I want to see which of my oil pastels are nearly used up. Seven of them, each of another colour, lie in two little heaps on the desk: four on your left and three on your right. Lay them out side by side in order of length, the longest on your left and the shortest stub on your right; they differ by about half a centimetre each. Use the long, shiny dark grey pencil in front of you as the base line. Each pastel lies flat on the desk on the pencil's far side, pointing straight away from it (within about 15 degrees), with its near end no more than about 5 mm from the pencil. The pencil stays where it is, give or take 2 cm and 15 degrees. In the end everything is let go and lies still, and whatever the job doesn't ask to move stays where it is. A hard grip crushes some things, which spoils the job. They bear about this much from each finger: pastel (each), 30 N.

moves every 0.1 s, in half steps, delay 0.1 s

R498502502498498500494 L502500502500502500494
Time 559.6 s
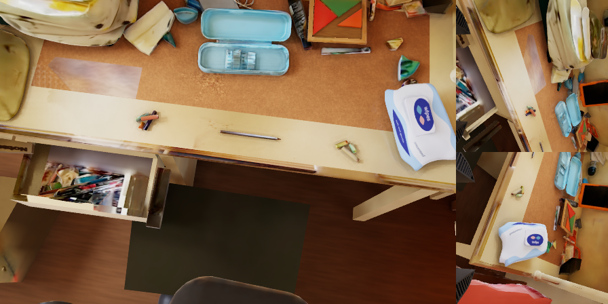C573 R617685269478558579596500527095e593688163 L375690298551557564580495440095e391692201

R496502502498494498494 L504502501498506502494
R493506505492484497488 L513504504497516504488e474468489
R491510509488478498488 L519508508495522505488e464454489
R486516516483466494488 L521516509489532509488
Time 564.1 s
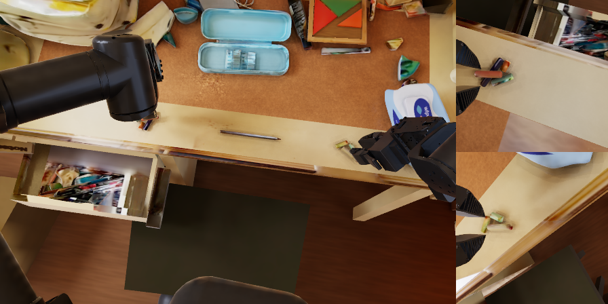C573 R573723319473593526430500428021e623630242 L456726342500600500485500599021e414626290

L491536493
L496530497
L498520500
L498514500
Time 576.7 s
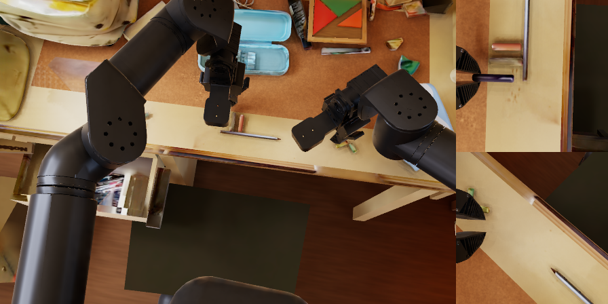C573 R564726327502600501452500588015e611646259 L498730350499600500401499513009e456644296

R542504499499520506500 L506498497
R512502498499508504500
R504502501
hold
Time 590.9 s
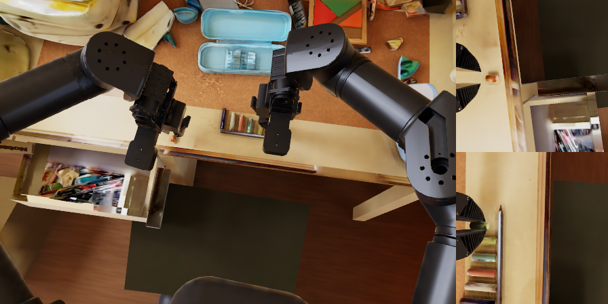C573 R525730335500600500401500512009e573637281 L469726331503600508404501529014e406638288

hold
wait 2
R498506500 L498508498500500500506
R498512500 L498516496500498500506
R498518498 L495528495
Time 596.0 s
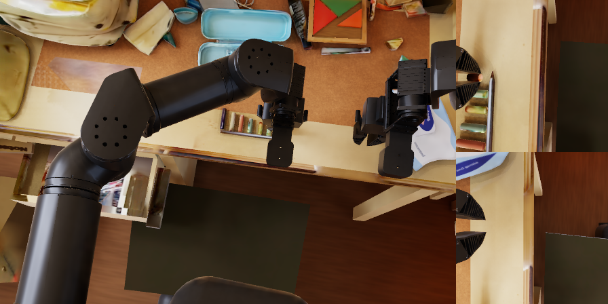C573 R573714321500600500401500514015e610630260 L530734335505600508401504513009e457649296

L499508496e496520499
L496508499e494522499
L501504494
hold
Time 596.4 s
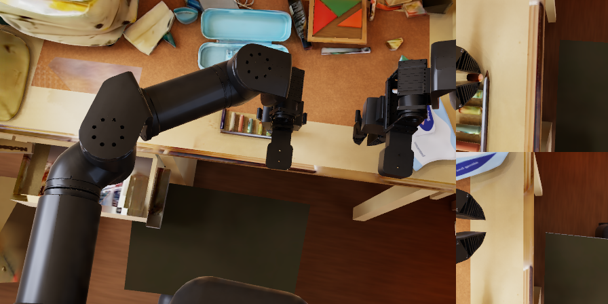C573 R573714321500600500401500514015e610630260 L530735334505600508401504514009e456651296

hold
hold
hold
L498500502500500500507
L498500502500500500507
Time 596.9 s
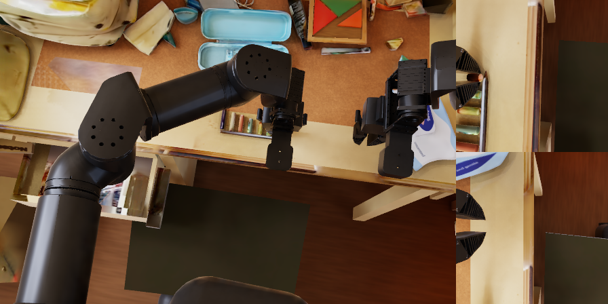C573 R573714321500600500401500514015e610630260 L530735334505600508401504514009e456651296

L500500500500500500505
hold
hold
hold
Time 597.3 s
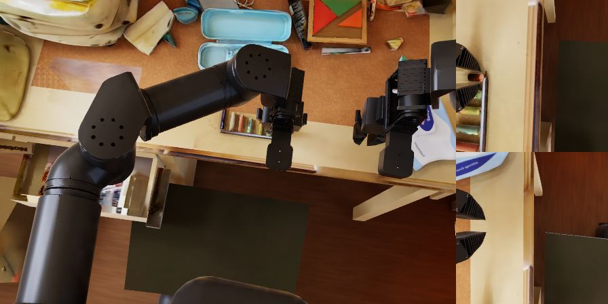C573 R573714321500600500401500514015e610630260 L530735334505600508401504514014e456651296

hold
L500492500
L500482500
L496458502
L492440503
L456430506
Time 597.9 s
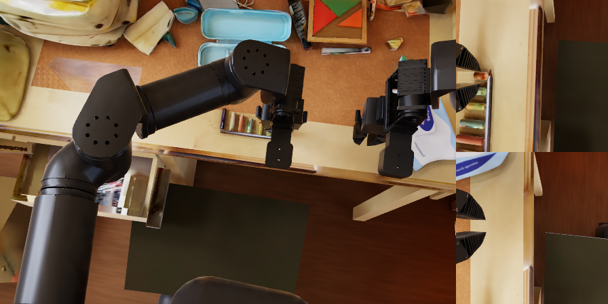C573 R573714321500600500401500514015e610630260 L529730334504600508401503514014e453649296

L422430506
L389440512
L380450508
L372468507
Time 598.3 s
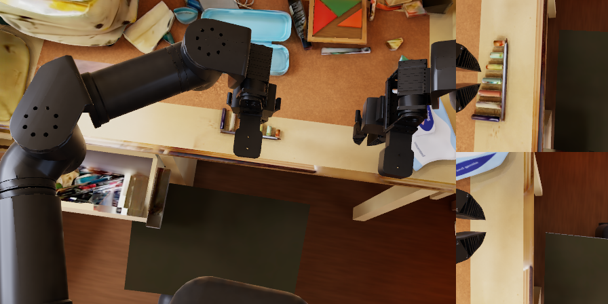C573 R573714321500600500401500514015e610630260 L511717335505600508401504513014e436642297

L372480507
L382492507
L392498508
L426502504
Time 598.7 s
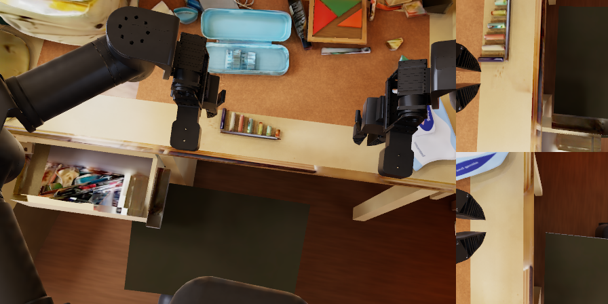C573 R573714321500600500401500514015e610630260 L482714337505600508401504514014e415640292

L452500502
L484500498
L494500499
hold
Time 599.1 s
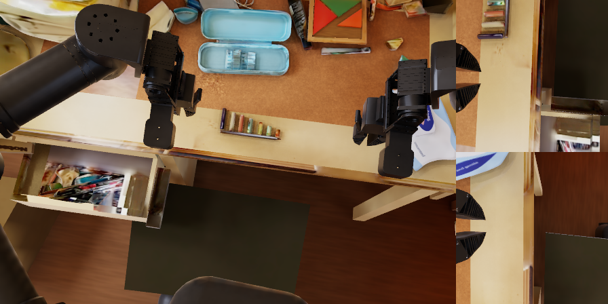C573 R573714321500600500401500514015e610630260 L476714338505600508401504513014e410639289

hold
hold
hold
hold
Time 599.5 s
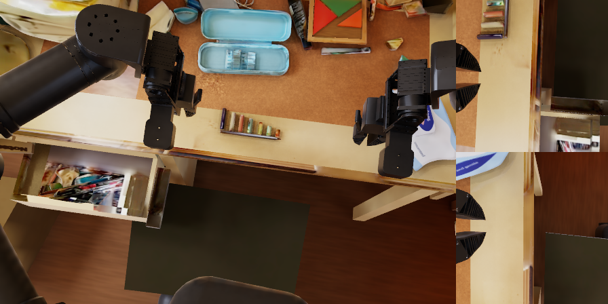C573 R573714321500600500401500514015e610630260 L476714338505600508401504513014e410639289

hold
hold
hold
hold
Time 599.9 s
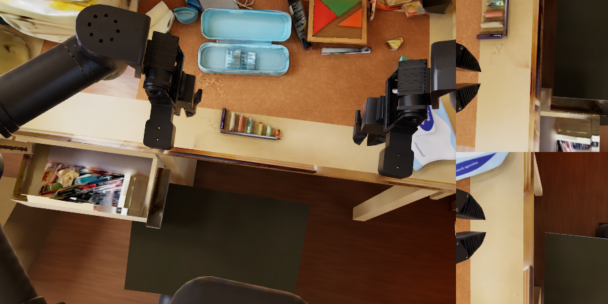C573 R573714321500600500401500514015e610630260 L476714338505600508401504514014e410639289

hold
hold
hold
hold
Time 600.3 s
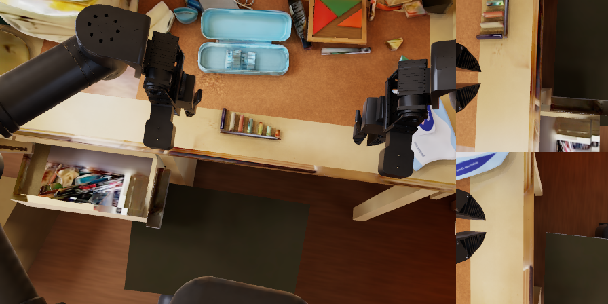C573 R573714321500600500401500514015e610630260 L476714338505600508401504514014e410639289

done
